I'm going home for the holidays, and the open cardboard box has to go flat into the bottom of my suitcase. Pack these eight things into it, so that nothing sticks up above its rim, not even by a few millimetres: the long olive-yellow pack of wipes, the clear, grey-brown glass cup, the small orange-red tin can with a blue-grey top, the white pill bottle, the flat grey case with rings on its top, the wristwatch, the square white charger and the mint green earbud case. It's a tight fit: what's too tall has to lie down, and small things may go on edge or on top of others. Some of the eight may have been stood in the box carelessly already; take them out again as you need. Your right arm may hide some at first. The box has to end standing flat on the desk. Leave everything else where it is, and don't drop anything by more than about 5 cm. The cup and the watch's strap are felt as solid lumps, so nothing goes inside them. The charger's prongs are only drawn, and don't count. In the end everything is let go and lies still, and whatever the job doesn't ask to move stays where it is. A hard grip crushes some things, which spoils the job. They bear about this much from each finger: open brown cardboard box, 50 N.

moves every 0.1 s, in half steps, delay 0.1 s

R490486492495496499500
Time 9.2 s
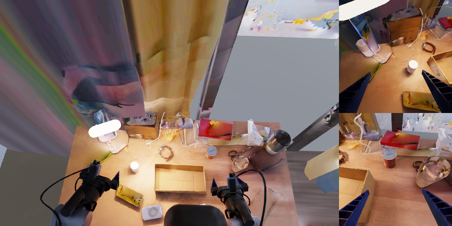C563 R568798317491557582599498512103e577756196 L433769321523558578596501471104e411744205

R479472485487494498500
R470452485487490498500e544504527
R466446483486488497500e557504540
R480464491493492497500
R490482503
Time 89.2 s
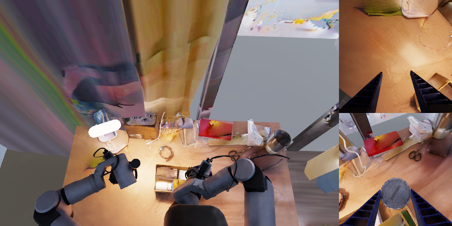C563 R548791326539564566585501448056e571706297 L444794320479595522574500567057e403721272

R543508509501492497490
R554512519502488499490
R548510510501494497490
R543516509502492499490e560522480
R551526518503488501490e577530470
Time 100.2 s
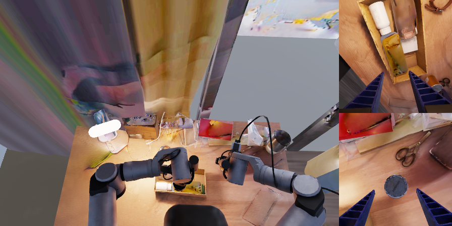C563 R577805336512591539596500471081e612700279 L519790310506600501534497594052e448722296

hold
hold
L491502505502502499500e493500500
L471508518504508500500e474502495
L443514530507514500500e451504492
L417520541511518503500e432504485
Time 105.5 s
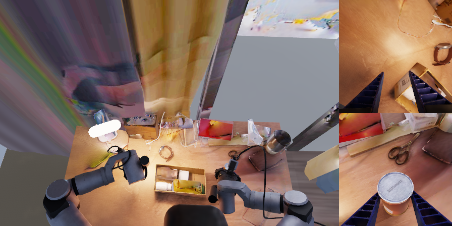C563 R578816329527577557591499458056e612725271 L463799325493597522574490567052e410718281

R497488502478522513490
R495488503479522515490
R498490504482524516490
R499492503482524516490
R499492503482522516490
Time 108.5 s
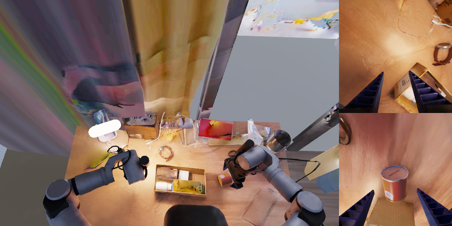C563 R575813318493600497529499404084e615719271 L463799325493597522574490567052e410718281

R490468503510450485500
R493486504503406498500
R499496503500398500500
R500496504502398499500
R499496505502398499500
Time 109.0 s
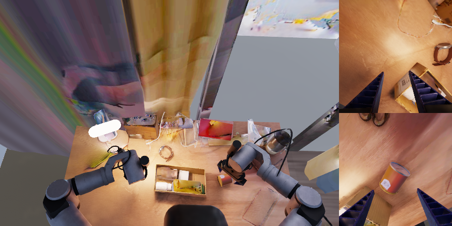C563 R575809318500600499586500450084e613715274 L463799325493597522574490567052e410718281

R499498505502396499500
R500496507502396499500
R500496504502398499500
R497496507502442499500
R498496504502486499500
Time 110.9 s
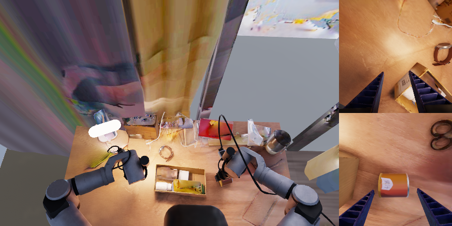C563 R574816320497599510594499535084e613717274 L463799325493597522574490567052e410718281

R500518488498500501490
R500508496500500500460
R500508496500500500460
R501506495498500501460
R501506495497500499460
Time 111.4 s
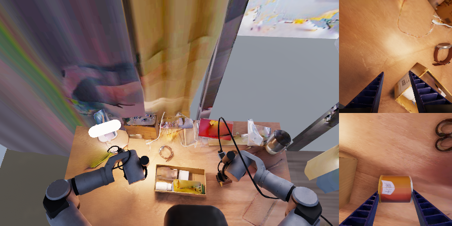C563 R574818320497599510594500535061e613717273 L463799325493597522574490567052e410718281

R496474493499508498460
R491442494500512496460
R470418504504514495490
R453414507504516495490
R439424507501514495490
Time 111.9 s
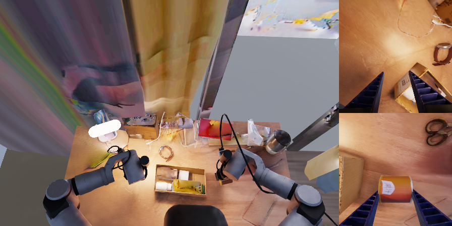C563 R571807319502599510597496524061e613714275 L463799325493597522574490567052e410718281

R428434509503514493490
R423460507502516492490
R424484506501516490490
R440496506501514490490
R445496505501514490490
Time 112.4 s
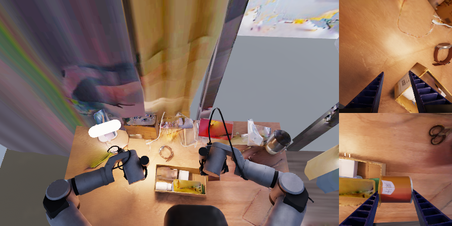C563 R552796320512599510599487508061e598713287 L463799325493597522574490567052e410718281

R448494506501516490490
R449494505500512493490
R466496506501510495490e454484521
R473498505501508495490e462478518
R477496505500506496490
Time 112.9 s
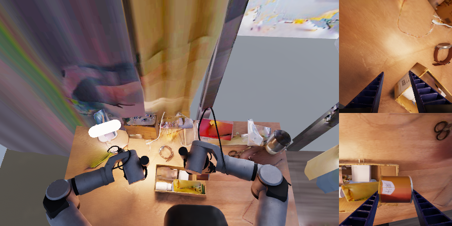C563 R541795321519598510598481497061e585714293 L463799325493597522574490567052e410718281

R479498501498506497490
R487498501501506497490
R486498499
R488498500499502498490e479482508
R488498503500504496490e476478510
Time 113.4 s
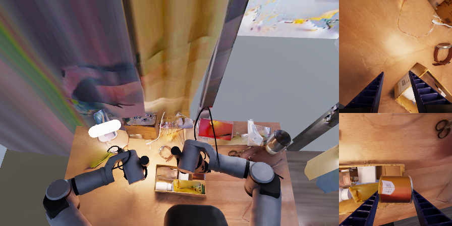C563 R536795321521597508598479493061e578712295 L463799325493597522574490567052e410718281

R489498505
R488500500499502498490
R496498500
hold
hold
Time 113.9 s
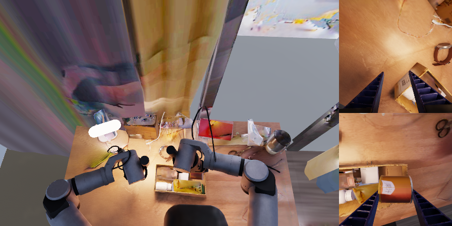C563 R535795322524597508597477492061e574710296 L463799325493597522574490567052e410718281

hold
R502508499
R500516500
R500522500
R501520497
R503520498
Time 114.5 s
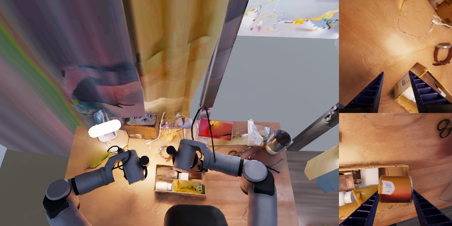C563 R534797322523597508597477492061e574711296 L463799325493597522574490567052e410718281

R501522497
R501524497500502500490e496502500
R501522497e496500500
R503518501
R500518500
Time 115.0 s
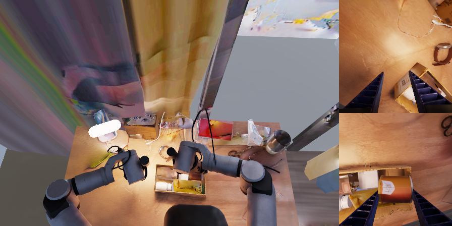C563 R535802322523597508597477491061e573713295 L463799325493597522574490567052e410718281

R500522500
R502520496
R502520496
R501522497
R502526496
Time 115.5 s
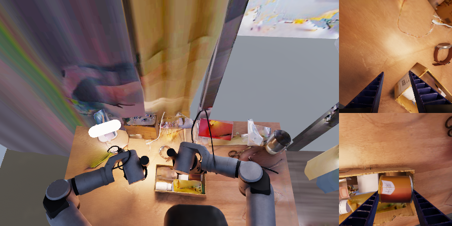C563 R535806323523597509597477491061e572714295 L463799325493597522574490567052e410718281

R502522496
R502520496
R500522496
R501524495
R501522495
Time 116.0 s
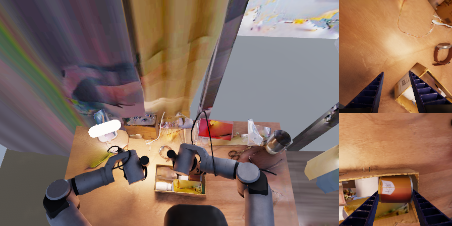C563 R534811322523597508597477491061e571717294 L463799325493597522574490567052e410718281

R502518496
R501518495
R502518496
R502518496
R502518496
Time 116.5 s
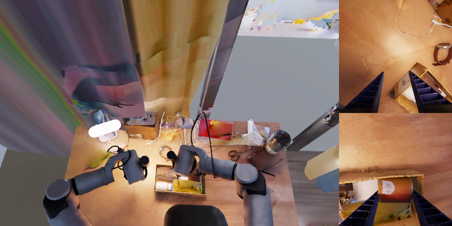C563 R534814322523597508597477491061e570719294 L463799325493597522574490567052e410718281

R502516496
R502514496
R502512496
R500500500
hold
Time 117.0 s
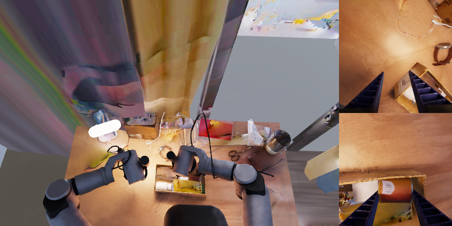C563 R534815322524597508597477491061e570719294 L463799325493597522574490567052e410718281

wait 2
R497502499500500500514
R496504500500500500507
R496504500500500500505
hold
R493478497
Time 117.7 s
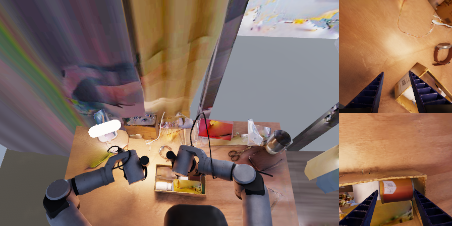C563 R534815322524597508597477490068e569718294 L463799325493597522574490567052e410718281

R488454496
R485436498
R485436495
R491462496
R495488499
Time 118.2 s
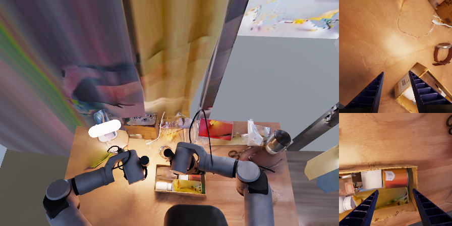C563 R531803322524597508597477491068e570714295 L463799325493597522574490567051e410718281

hold
hold
R506504499498500501460
R512508497498500501460
R517514497497500499460
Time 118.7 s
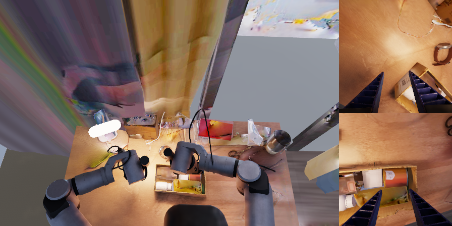C563 R532803322523597508597477491044e571713296 L463799325493597522574490567051e410718281

R512512493497500499473
R514512496498502501485
R517514497
R519516496497500499500
R511512495
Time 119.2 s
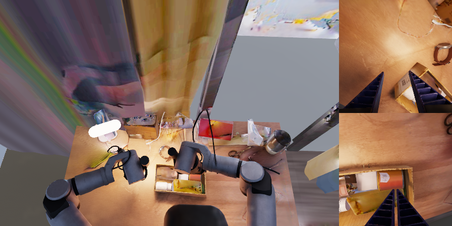C563 R536805322523597507597477491006e574714295 L463799325493597522574490567051e410718281

R511512495
R514514496497502502500
R519516496
R514510496
R505514497
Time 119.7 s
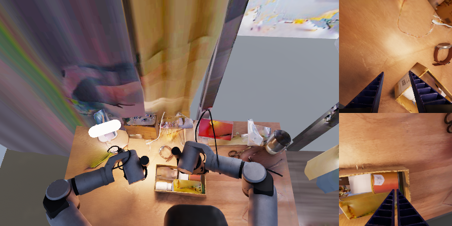C563 R539807322523597505597478490006e575715294 L463799325493597522574490567051e410718281

R500518496
R501522495
R502520496
R502518496
R501518497
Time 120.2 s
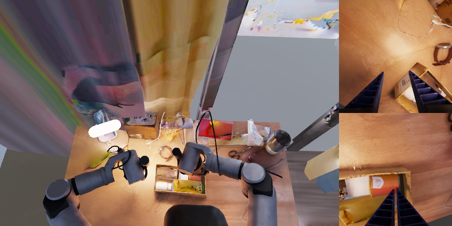C563 R539810321523597505597478490006e575716294 L463799325493597522574490567051e410718281

R501516497
R502516496
R503518498
R503518498
R504508495
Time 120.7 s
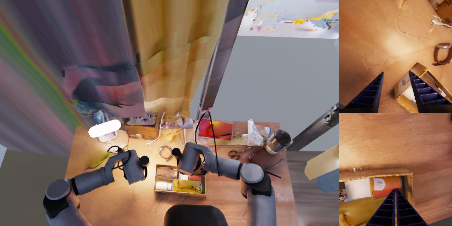C563 R539812322523597505597478490005e574717294 L463799325493597522574490567051e410718281

R500500500
hold
hold
hold
hold
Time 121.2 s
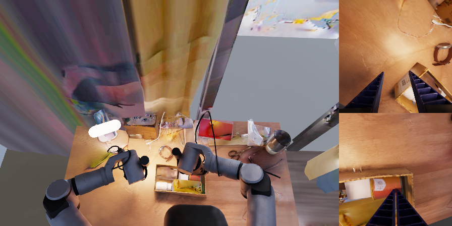C563 R539812322523597505597478490005e576716294 L463799325493597522574490567051e410718281

R497482499
R493462497
R502444499508498505500
R512440497512498509500
R528442497516496511540
R532446495518494515540
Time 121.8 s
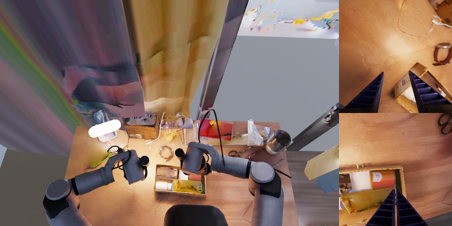C563 R542800321518598512598483489018e583711294 L463799325493597522574490567051e410718281

R520470495511496510540
R504494491502498503531
R497502495500500500519
R501502497500500500507
hold
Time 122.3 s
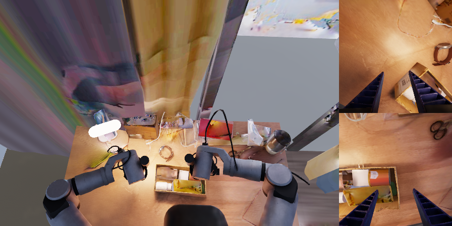C563 R544796321514598517599488489068e594707290 L463799325493597522574490567051e410718281

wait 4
R511504498502500503500e518504491
R538512498506500510500e558512468
R573518493511502514500e598516438
R593514484515500514500e613512416
R585504474516498511500e599502412
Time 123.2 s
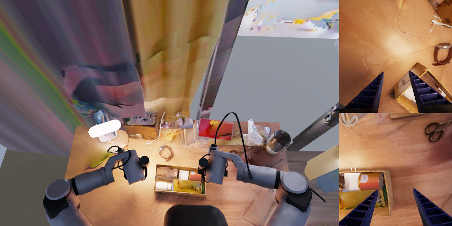C563 R558798321506596526599497489068e606709282 L463799325493597522574490567051e410718281

R555500476510498505500e562496439
R521500488e522498475
hold
hold
hold
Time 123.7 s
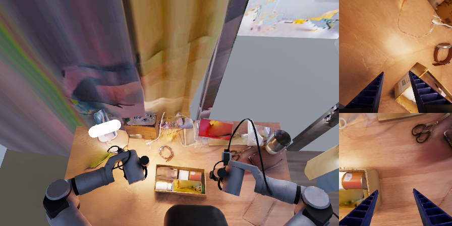C563 R565798318503595530599500490068e617709272 L463799325493597522574490567051e411719282

hold
L503500510e504502502
L515502528503498498500e516510511
L532502553505498497500e534518521
L545502574505498497500e554524531
L553502585506498499500e569524537
L560504583e581524537
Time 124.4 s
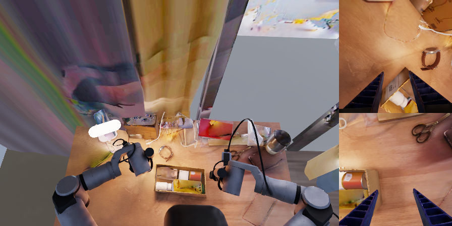C563 R565798318503595530599500490068e617709272 L472800339495597526573486567051e421723286

L565506573e589522535
L565508561e592518528
L563512546497498499500e591512522
L558514530494498501500e586508518
L549512519495500503500e576504513
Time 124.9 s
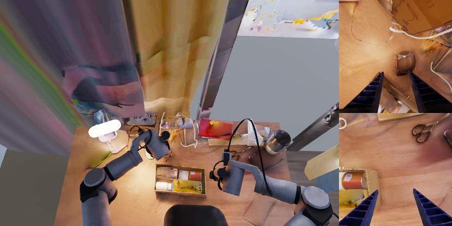C563 R565798318503595530599500490068e617709272 L488803353495597524573487567051e441727293

L537510508495500503500e557502505
L520508502e534500503
L507502500e512500500
hold
hold
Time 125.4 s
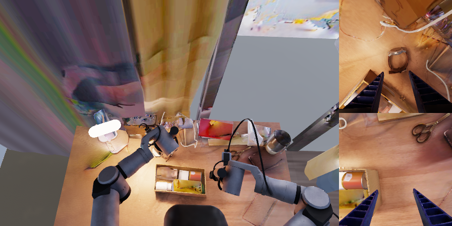C563 R565798318503595530599500490068e617709272 L493804354493597522573490567051e451728294

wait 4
L502514499500500500506
L502526499500500500506
L501532497
L499528498
L501528497
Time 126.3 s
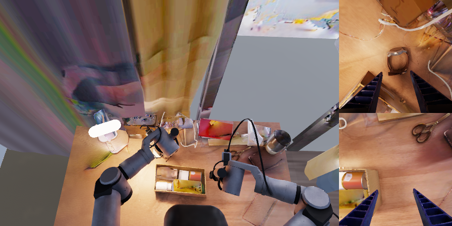C563 R565798318503595530599500490068e617709272 L494809354493597522573490567057e453729294

L501530497
L501532497
L499526498
L499526498
L500528500
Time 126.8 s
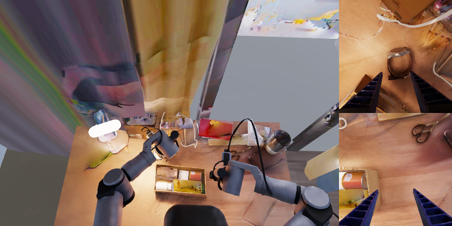C563 R565798318503595530599500490068e617709272 L494816354493597522573489567057e456731293

L499530498
L497530499
L497530499
L499528498
L499520498
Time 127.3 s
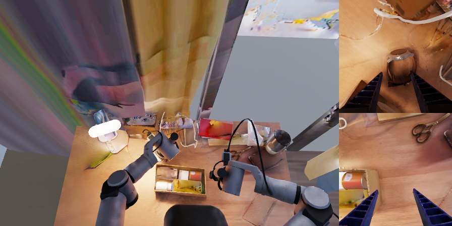C563 R565798318503595530599500490068e617709272 L495823354493597522573489567057e459733291

L497514499
L497510499500500500460
L499506498500500500460
L500504500500500500460
L500502500500500500470
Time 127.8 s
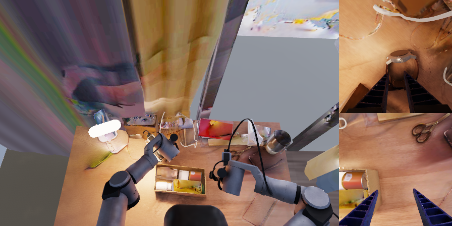C563 R565798318503595530599500490068e617709272 L494825354493597522573490567031e460734291

L500502500500500500471
L500502500500500500471
L500480500500500500471
L500456500
L501430502e462470518
L504416502e463462520
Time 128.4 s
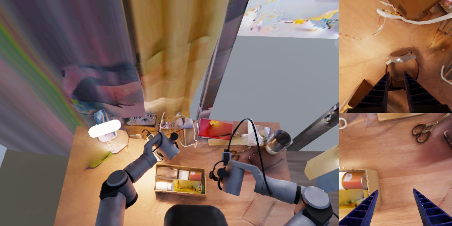C563 R565798318503595530599500490068e617709272 L494817353493598521573490568030e456731292

L501416506
L504422502
L504452502
L502482503
hold
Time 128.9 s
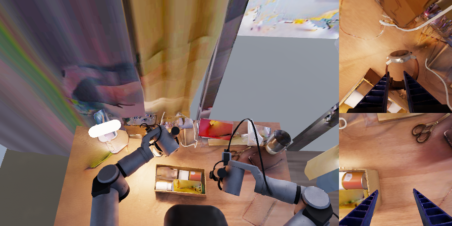C563 R565798318503595530599500490068e617709272 L494803353493597522573490567030e451725295

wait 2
L502498499500502500490e500500500
L510498497500512500490e500498500
L519498493500524500490e499496503
L529496490500536500490e499494503
L536494485500546500490e498492504
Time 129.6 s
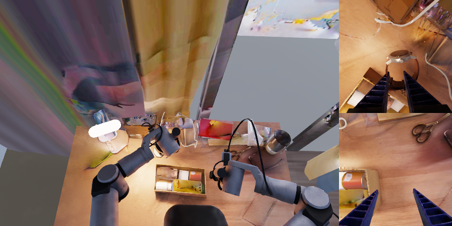C563 R565798318503595530599500490068e617709272 L498803352497597522583490555030e450725296

L539494479500554500490e498492504
L540494473500560500490e498490504
L544496469500564500490e498490504
L544496464501566502490e500488504
L542498458501568502490e498488504
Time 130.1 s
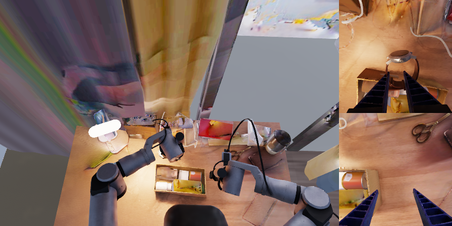C563 R565798318503595530599500490068e617709272 L508802344509598520600491502030e449722297

L539498453500570500490e496488505
L534500452500568500490e495490503
L529500452500564500490e495490503
L527502451500558500490e497490502
L521502457502552499490e495490503
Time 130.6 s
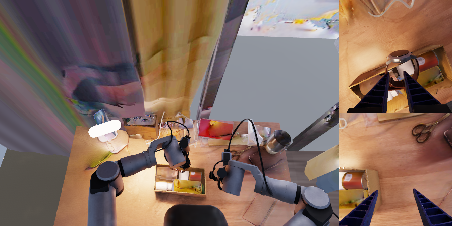C563 R565798318503595530599500490068e617709272 L517802332518598511583490445030e449720297

L516502460501546497490e495492503
L513502467501538497490e497492502
L509502476500528500490e498494501
L505500485500516500490e500498500
L503500493500506500490e500500500
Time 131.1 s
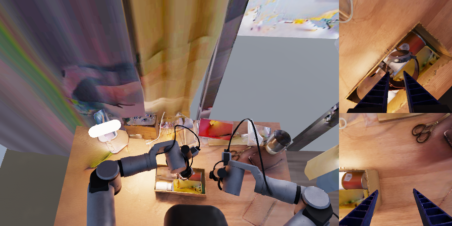C563 R565798318503595530599500490068e617709272 L520802324522597505564490424030e448718298

hold
hold
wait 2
L499512503
L499522505
L497524507500498500490
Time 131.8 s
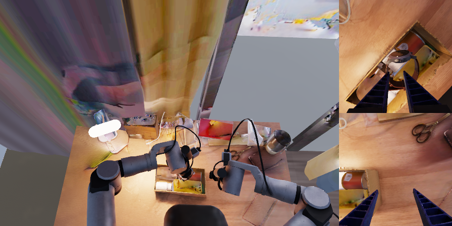C563 R565798318503595530599500490068e617709272 L520804324522597505563490423030e448719298

L500526504
L501528502
L499530498
L498520501
L500522500
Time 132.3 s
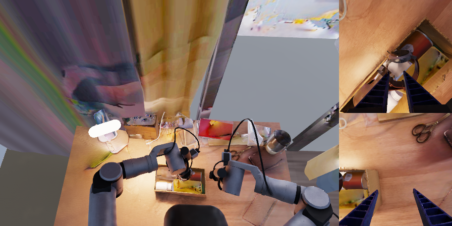C563 R565798318503595530599500490068e617709272 L519810325522597505563490423030e450723297

L501526502
L500532500
L501520502
L503514501
L502514499
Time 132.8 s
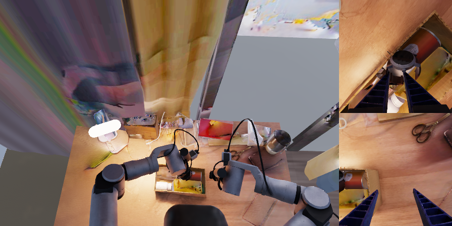C563 R565798318503595530599500490068e617709272 L519815325522597505563490423029e451725296

L503512498500500500514
L504512495500500500511
L503510493500500500508
hold
L502480499
